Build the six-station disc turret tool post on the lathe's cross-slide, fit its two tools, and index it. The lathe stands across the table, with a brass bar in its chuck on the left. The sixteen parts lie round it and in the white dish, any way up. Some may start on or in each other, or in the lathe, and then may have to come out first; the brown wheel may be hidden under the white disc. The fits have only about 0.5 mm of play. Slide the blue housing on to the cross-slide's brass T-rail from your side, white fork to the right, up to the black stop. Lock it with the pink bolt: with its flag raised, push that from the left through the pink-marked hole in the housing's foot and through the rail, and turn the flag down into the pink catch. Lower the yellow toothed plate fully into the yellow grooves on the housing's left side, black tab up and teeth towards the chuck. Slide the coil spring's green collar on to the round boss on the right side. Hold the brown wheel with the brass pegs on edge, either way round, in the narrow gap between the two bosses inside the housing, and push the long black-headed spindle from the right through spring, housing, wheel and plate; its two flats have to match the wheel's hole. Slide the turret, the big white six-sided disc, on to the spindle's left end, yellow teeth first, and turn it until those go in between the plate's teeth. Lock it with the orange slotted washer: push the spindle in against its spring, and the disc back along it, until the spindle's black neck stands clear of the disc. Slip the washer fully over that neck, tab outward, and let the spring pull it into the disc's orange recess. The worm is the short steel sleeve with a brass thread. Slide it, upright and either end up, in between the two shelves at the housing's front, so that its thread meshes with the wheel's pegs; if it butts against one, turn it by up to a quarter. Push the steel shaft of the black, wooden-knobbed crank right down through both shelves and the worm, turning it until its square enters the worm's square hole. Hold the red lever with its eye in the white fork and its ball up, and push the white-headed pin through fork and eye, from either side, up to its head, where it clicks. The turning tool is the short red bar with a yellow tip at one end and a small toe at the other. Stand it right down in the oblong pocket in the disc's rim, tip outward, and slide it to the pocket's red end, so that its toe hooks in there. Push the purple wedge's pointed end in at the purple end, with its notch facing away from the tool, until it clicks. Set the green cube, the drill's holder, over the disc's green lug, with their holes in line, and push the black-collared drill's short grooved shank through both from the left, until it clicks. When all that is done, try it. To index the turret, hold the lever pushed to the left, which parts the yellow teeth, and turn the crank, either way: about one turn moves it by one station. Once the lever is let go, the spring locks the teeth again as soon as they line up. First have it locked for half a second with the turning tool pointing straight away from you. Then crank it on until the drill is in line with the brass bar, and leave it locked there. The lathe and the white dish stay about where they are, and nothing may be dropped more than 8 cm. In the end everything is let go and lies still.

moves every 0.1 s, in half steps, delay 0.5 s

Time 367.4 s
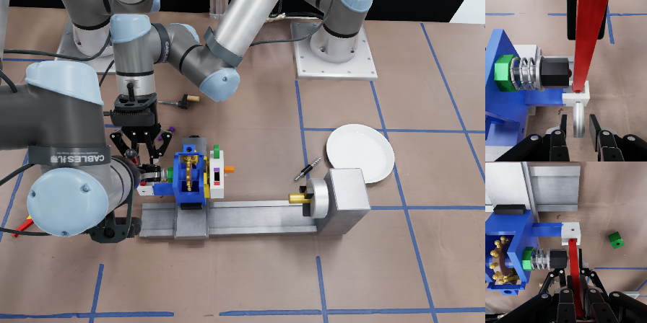C561 R453657331498582557400500497011 L452681341501581441400499497028

R500508500 L500500500500500500488
R500506500
hold
hold
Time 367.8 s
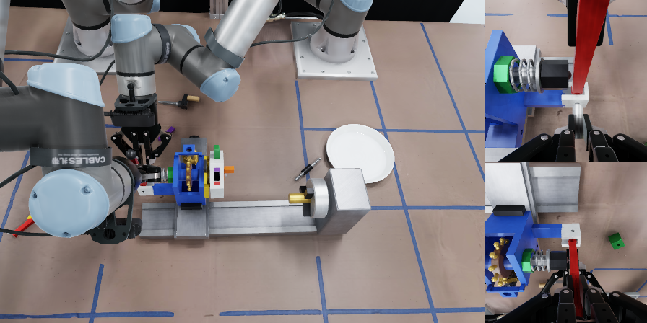C561 R453658331498582557400500497011 L452681341501581441400498497012

hold
hold
hold
L500500507
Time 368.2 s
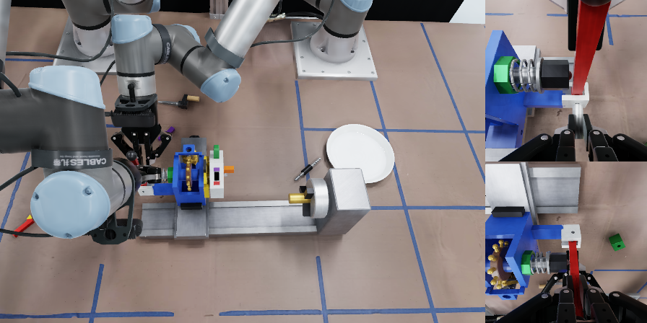C561 R453658331498582557400500497011 L452681341500581441400498497012

L500500513
L499500516
L499500518502500499490
L499500518
L499500518
L499500518
L499500516
L499498516
L498498514500500497490
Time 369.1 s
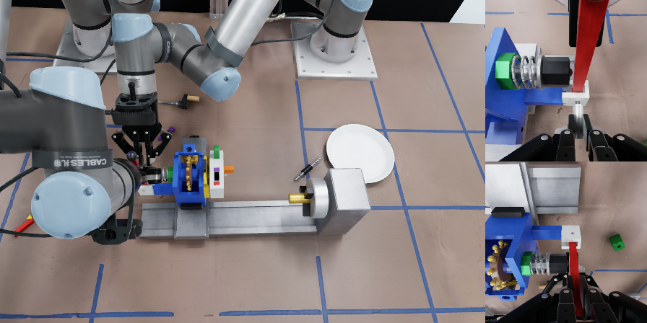C561 R453659331498582557400500497011 L452681342501581442400498497012

L500498513
L499498511
L499498511
L499498508
